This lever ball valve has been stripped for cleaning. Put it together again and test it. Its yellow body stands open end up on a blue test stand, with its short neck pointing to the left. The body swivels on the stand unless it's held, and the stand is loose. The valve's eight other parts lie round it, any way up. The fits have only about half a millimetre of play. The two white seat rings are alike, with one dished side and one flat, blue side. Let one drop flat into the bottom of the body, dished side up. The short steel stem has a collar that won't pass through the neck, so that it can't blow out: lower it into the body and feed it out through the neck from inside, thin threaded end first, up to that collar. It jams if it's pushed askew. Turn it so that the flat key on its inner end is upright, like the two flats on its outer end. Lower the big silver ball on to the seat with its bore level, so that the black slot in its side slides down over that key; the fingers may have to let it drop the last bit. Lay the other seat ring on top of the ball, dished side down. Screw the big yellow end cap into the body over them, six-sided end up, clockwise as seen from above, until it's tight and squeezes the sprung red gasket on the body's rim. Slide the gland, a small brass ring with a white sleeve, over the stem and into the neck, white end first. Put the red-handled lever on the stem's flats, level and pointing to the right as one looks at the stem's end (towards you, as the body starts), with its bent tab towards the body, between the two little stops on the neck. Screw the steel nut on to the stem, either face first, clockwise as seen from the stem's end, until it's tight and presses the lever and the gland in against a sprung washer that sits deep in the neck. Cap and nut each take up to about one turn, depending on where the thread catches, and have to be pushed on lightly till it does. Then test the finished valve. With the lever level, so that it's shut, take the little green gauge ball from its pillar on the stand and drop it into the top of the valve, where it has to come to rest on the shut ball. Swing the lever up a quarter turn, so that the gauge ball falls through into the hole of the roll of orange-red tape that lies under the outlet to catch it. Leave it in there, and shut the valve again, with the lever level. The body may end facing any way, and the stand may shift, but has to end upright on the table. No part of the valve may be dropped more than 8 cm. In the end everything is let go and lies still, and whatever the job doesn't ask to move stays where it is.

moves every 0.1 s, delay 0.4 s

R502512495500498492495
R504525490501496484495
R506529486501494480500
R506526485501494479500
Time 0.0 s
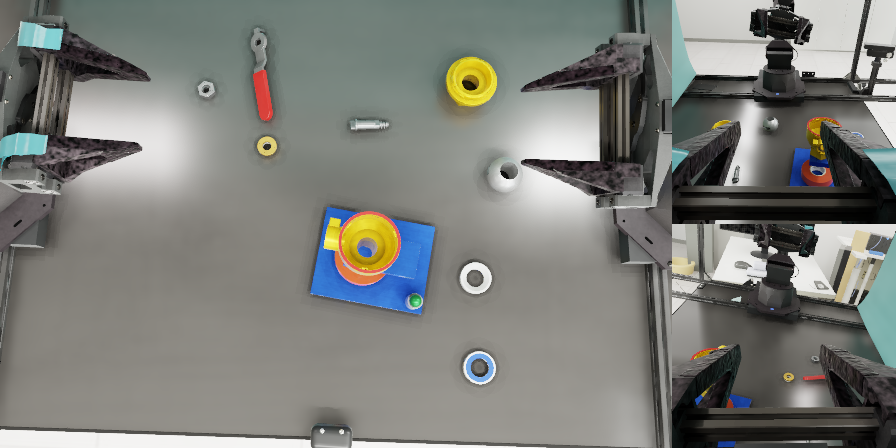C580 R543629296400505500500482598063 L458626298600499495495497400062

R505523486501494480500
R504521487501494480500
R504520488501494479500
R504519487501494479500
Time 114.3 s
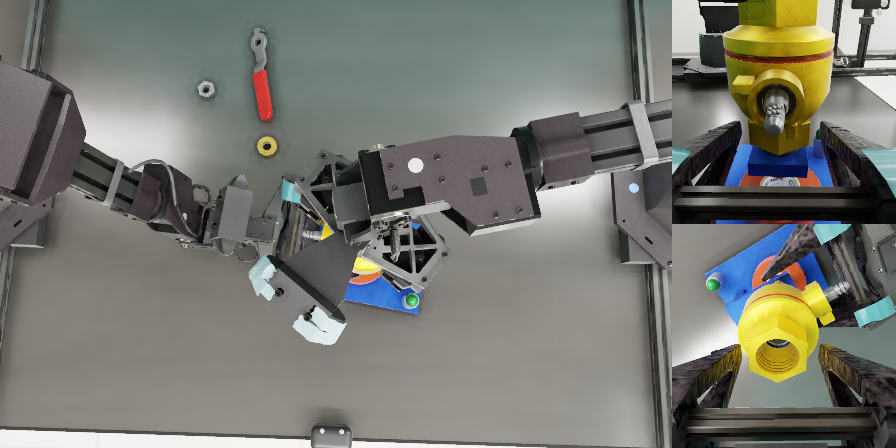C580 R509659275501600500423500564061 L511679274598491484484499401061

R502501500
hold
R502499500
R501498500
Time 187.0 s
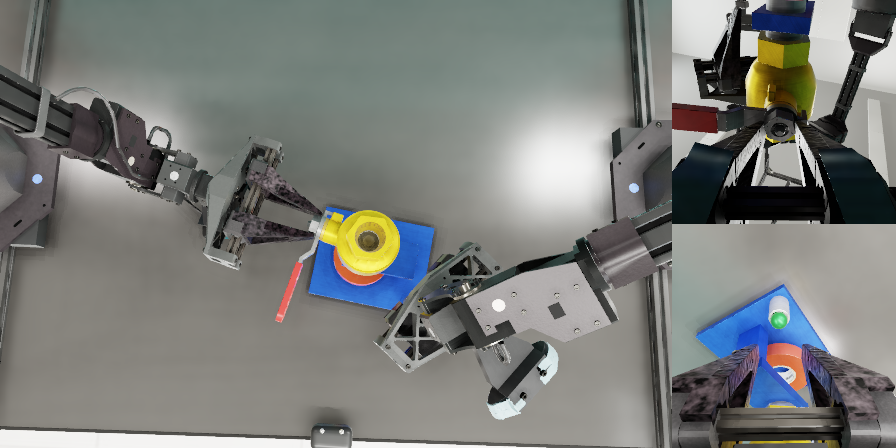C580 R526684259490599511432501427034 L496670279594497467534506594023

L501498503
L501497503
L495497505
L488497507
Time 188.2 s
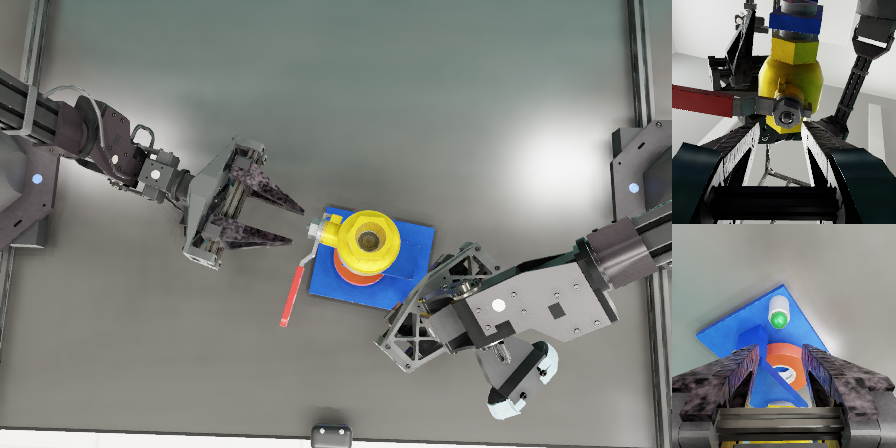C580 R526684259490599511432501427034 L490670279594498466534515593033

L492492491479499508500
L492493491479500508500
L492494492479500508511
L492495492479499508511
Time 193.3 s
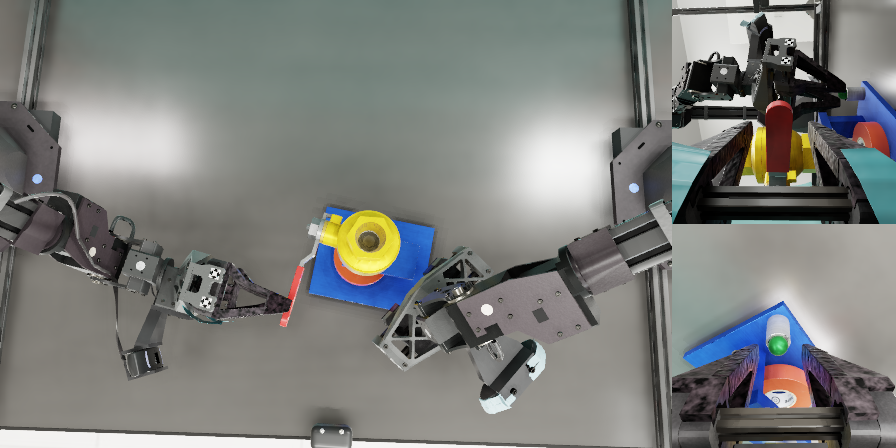C580 R525693259488599511432500426034 L489671255596502473499600503043

R502502500 L503496496
L502497497
L501498498
hold
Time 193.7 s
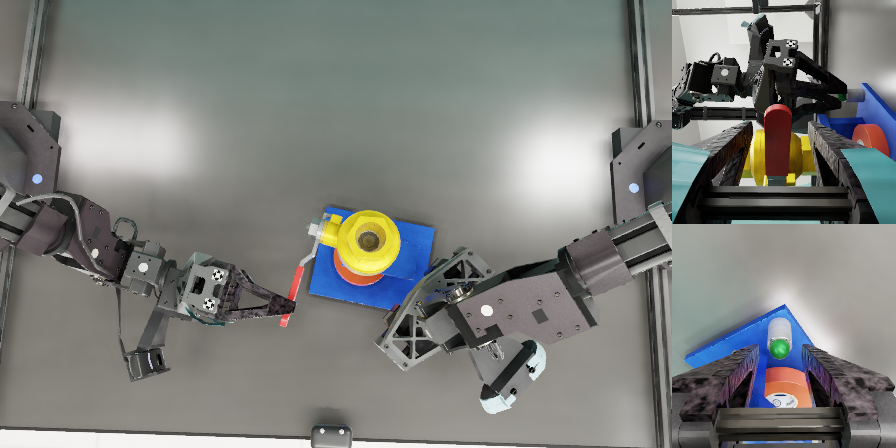C580 R526694259489599511432501426034 L490671255596502473499600503043

hold
R500500500500500500475 L499500499500500500465
R500500500500500500475 L500500499500500500465
R499499501500500500485 L500500499500500500478
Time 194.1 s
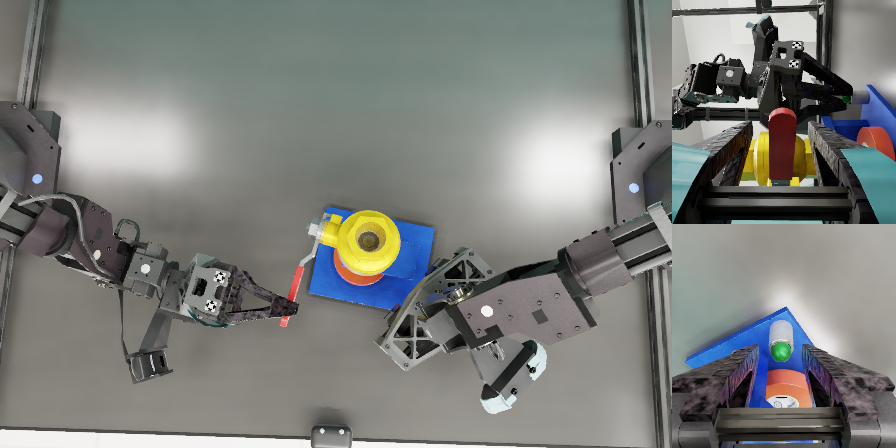C580 R526694259489599512432501427034 L490671254596501473500600503043

R500501501500500500494 L500499499500500500491
R500501501500500500495 L500499499500500500491
R500501501500500500495 L500499499499500500491
hold
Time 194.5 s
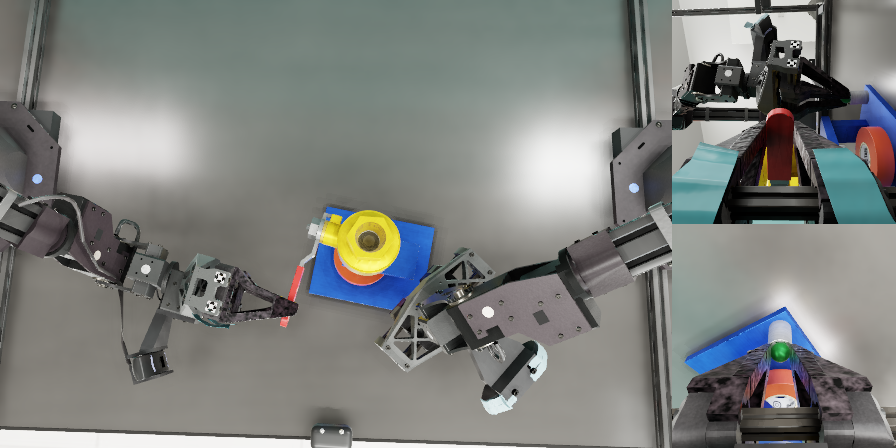C580 R526694259489599512432501426014 L490671254596501473500600503018

hold
hold
hold
R499489501
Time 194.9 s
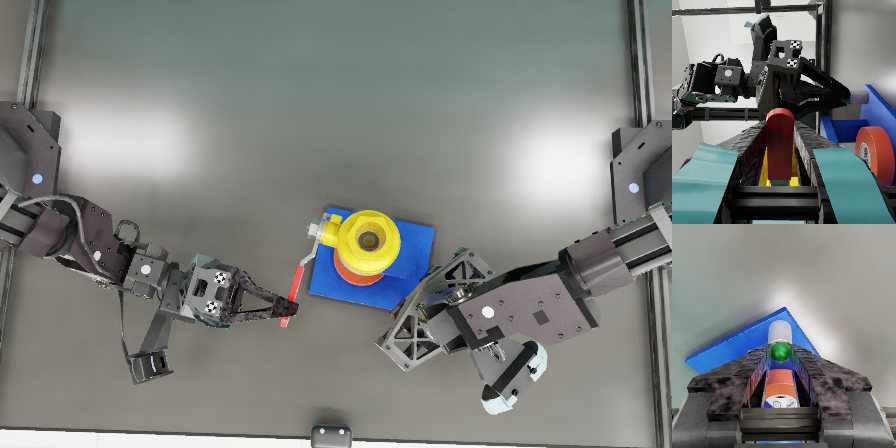C580 R526694259489599512432501426014 L490671254596501473500600503018

R499478501
R497457502
R493437502499500500490
R489425502
R489423505497501501490
R489423506497501502490
R490422506497501502490
R488426508496501501490
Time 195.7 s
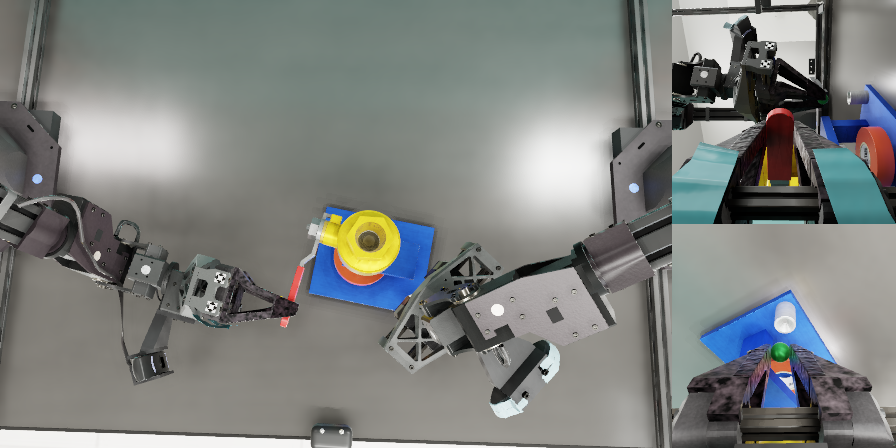C580 R526680259492599513433504426014 L490671254596501473500600503018

R486430511496501500490
R479451520494501498490
R474472525494501497490
R476488523495502496490
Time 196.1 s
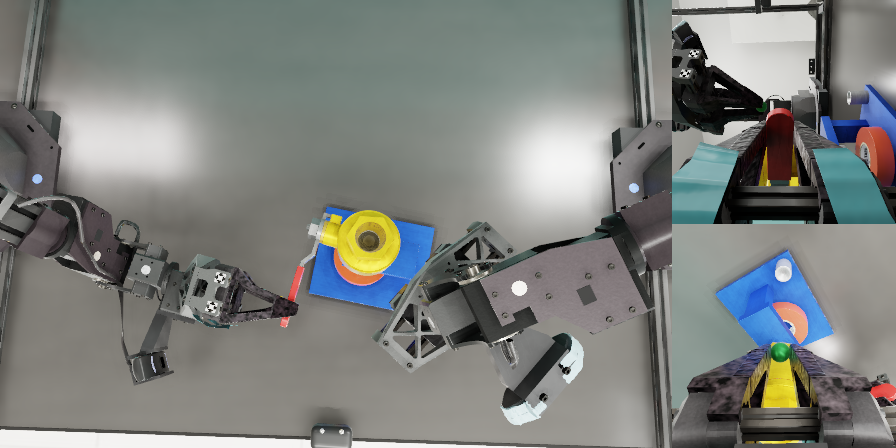C580 R523658261494599511433504426014 L490671254596501473500600503018

R480498518496502497490
R485505512496500498490
R487507510497500499490
R489504510497500500490
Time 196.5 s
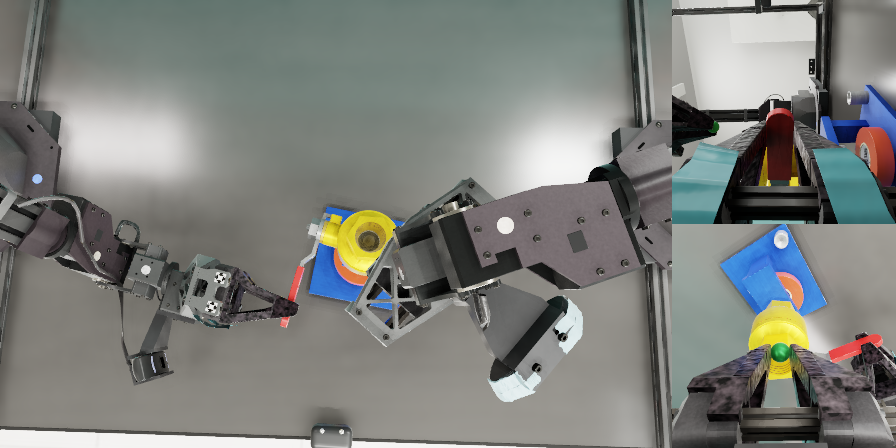C580 R516648268498600505433503426014 L490671254596501473500600503018

R491500507
R493500505
R495500502
R496502502499501501490
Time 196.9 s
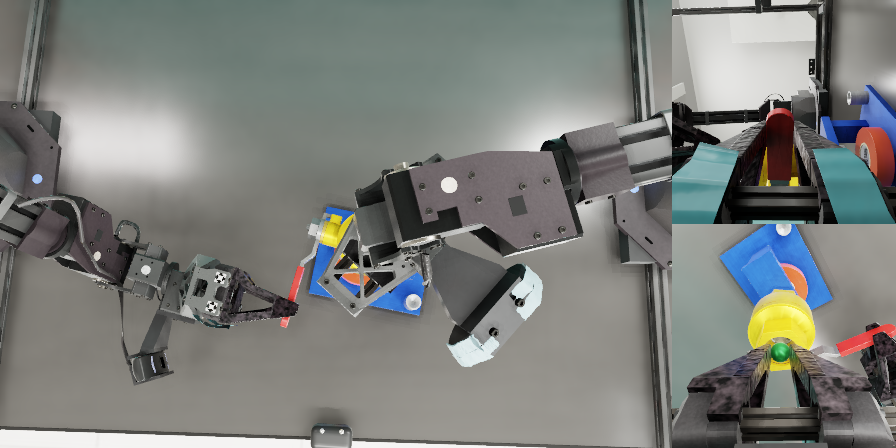C580 R513652271502600503433503426014 L490671254596501473500600503018

R498504503
R499506503
R499505503
R499502503
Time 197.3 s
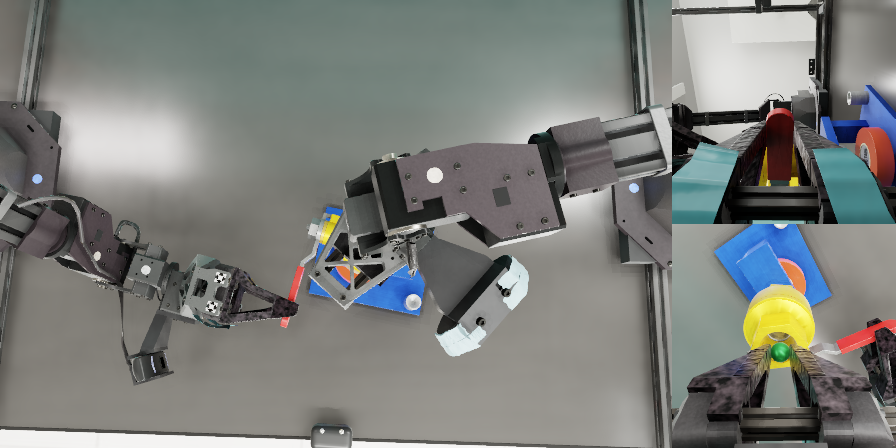C580 R511653272501600502433502426014 L490671254596501473500600503018

R500498503
R500497503
R500497503
R500497503
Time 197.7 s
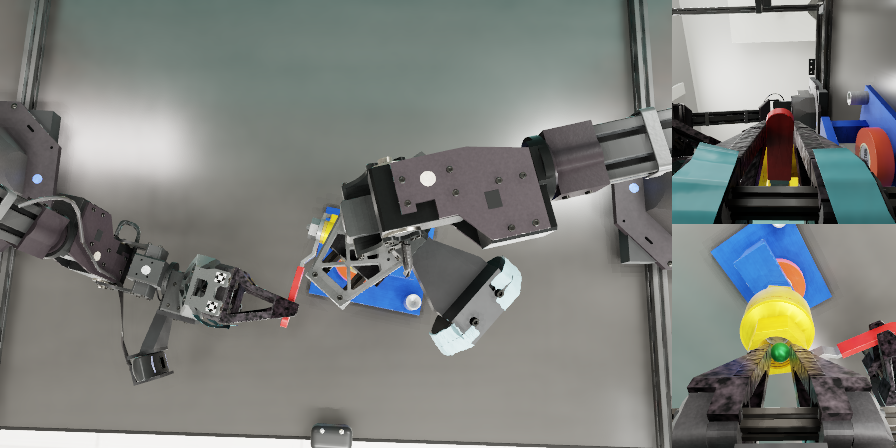C580 R510656272501600502433502426014 L490671254596501473500600502018

R500497502
R500497501
R500497500
R500497500
R500497500
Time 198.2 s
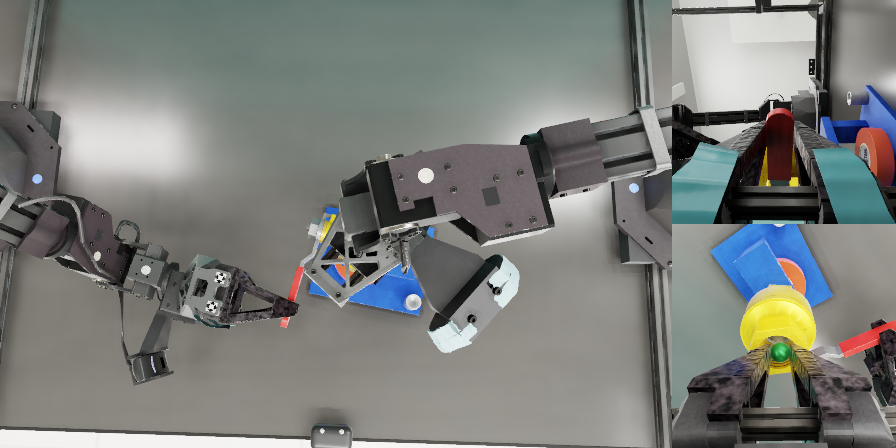C580 R510656273501600501432502427014 L490671254596501473500600502018

R500497500
R499497500
R499497500
R500498500
R500498500
R499497500499500500514
R499497500499500500507
R499498500
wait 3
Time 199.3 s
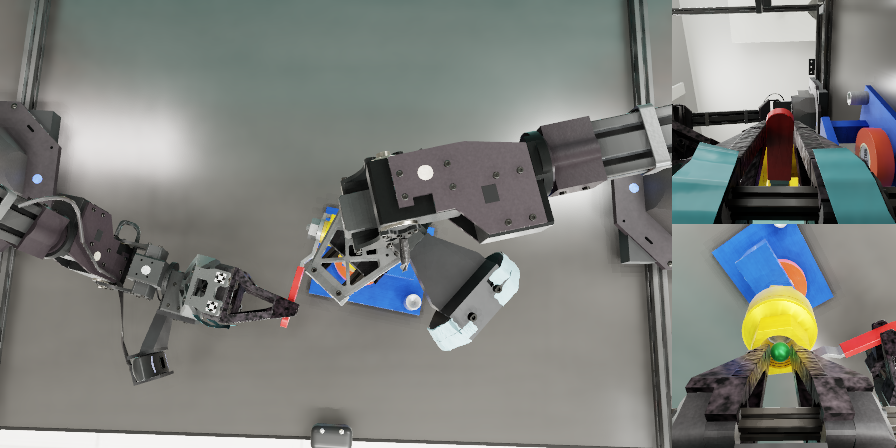C580 R510655273502600500432501426023 L490671254596501473500600502018

hold
R500491500
R501481500
R501474500
R501472500
R500482500
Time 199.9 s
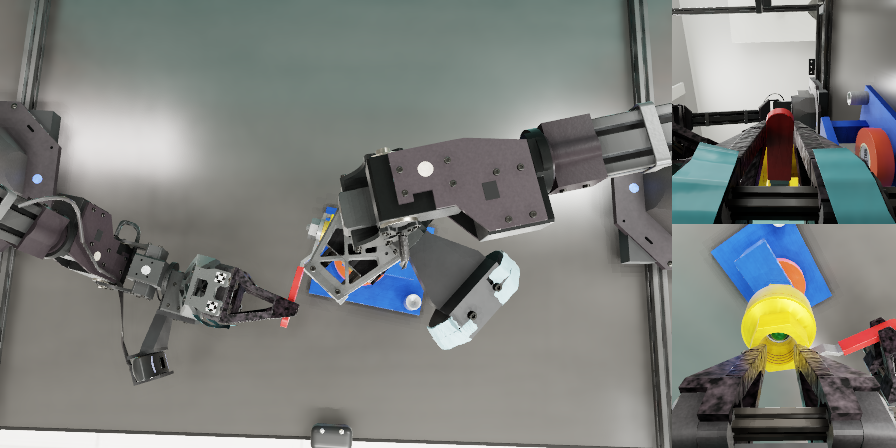C580 R510654273501600500432501426021 L490671254596501473500600502018

R500492500
hold
hold
hold
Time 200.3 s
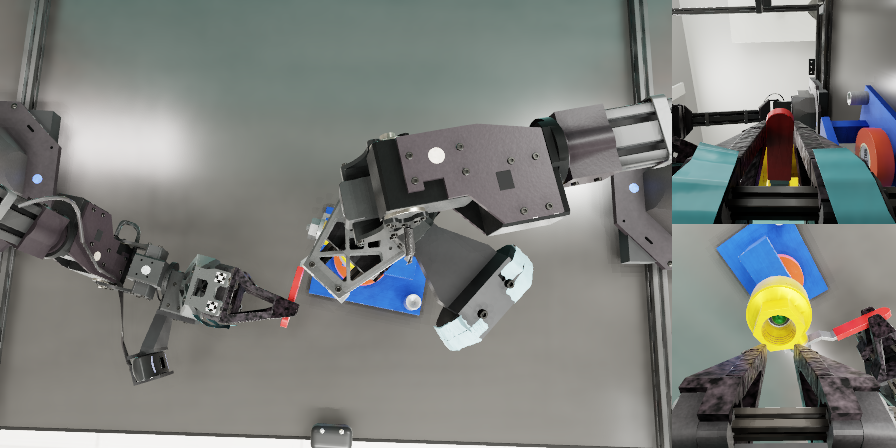C580 R510645273501600500432501426021 L490671254596501473500600502018

hold
hold
R500502500
R500502500
R500502500
R500502500
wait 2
R504503488504505502500
R508504476507511504500
R512505466509513506500
R515502461509513507500
R515499464509514508500
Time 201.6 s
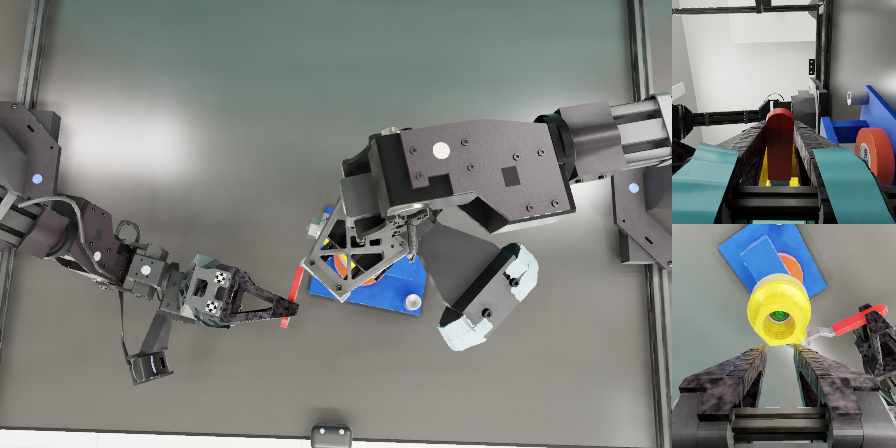C580 R510645273501600501430501428021 L490671254596501473500600502018

R515498467509514508500
R514498468509514508500
R514499468509514507500
R514502467509514506500 L500493501493501502490
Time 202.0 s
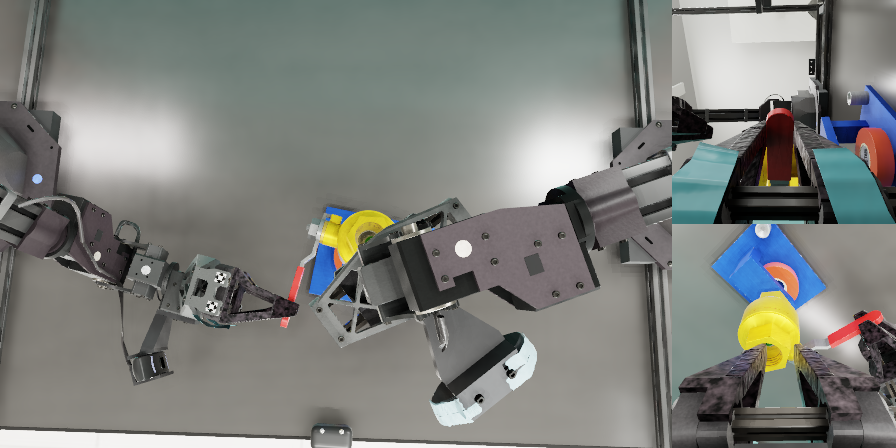C580 R513648261497599513418505443021 L490671254596501473500600502018

R513503466509514506500 L500486501485501504490
R508501477506509505500 L500481503479500505490
R504499488503503503500 L500480505478500506490
R500498498 L500479506478500506490
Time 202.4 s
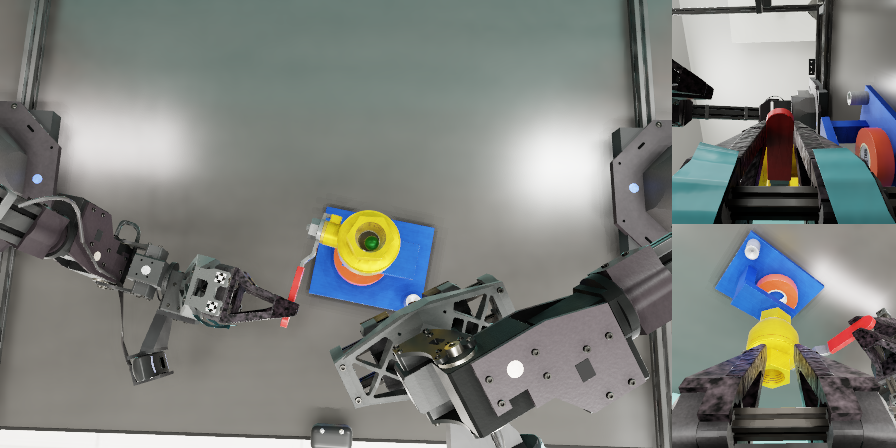C580 R518648250492596525408503461021 L490670254596501473499600501018

R498498501 L500479508477500506490
R498498500 L501480510477500506490
R499498500 L502480511477500505490
L502481512478499505490
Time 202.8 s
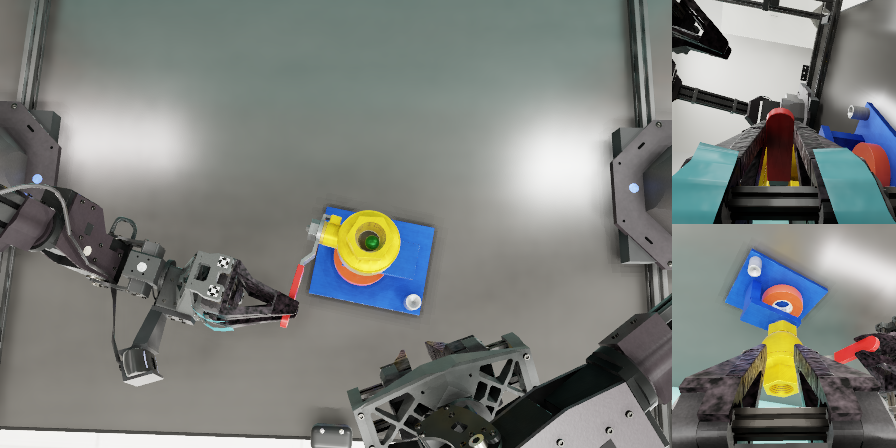C580 R520649244491595531406502467021 L491664254596502472492597477018

L502482513478499506490
L503482514478499506490
L503483516478499506490
L503484517478499505490
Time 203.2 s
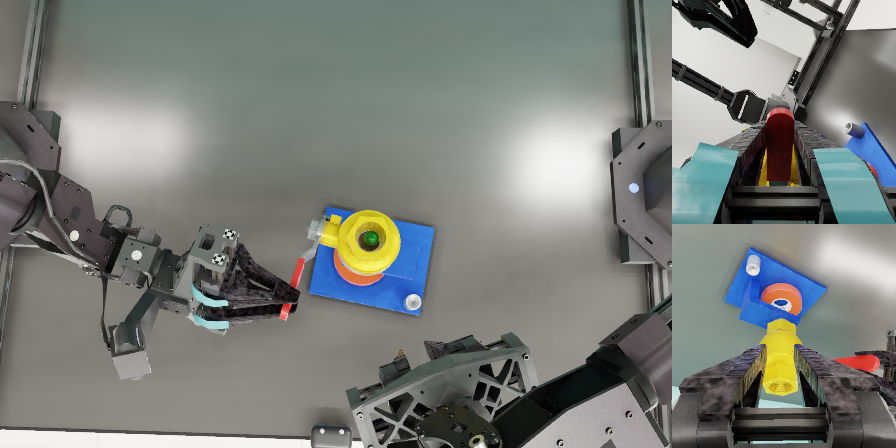C580 R520649244491595531405501467021 L491658256596502472484587453018

L504484518477499505490
L504486519477499506490
L505486520477499506490
L505488520478499506490
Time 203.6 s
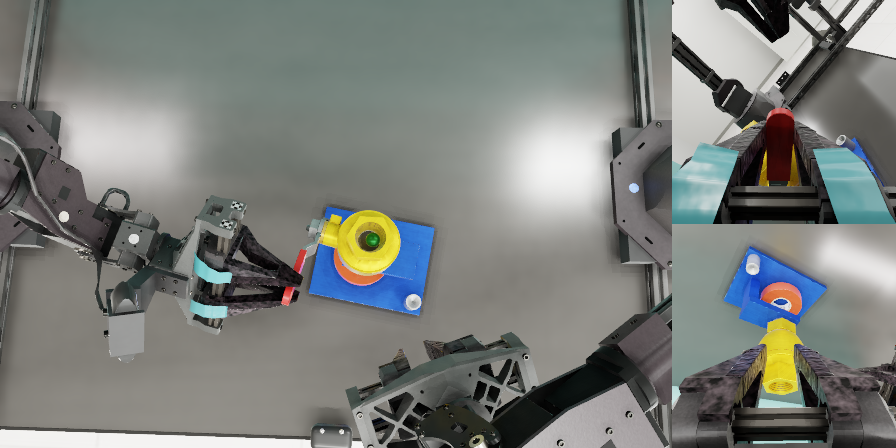C580 R520649244490595531405501467021 L492653260596502471478570433018

L506489521478499505490
L506490522478498505490
L507491523477498506490
L505495517485498504490
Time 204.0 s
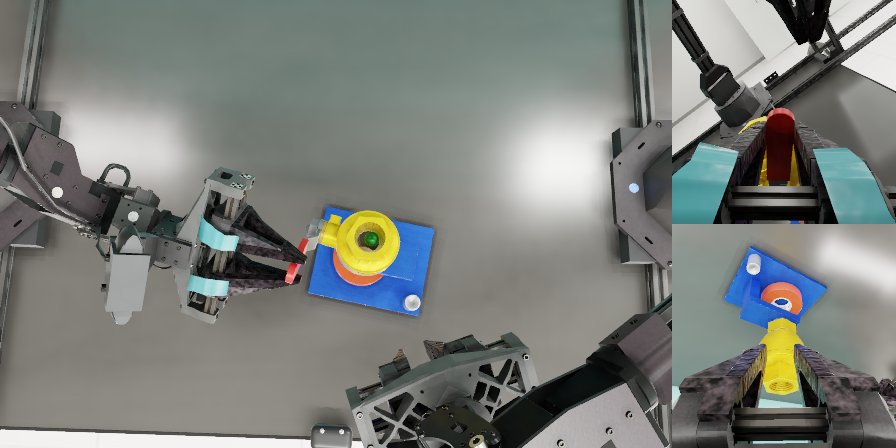C580 R520649244490595531405501468021 L493648265595502470473548417018

L505496517486498503490
L505497518486498503490
L505497517485498504490
L504498513490498503490
